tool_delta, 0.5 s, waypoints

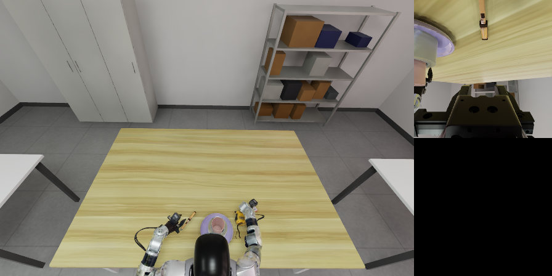R 298 1117 462, 39 87 29, -61 1 79, 61. L -119 1011 370, 55 51 66, -77 0 64, 31. Camera 1144, 1 71 71, 100 -2 0

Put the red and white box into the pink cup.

R508500517500500500499 L500500500500500500501
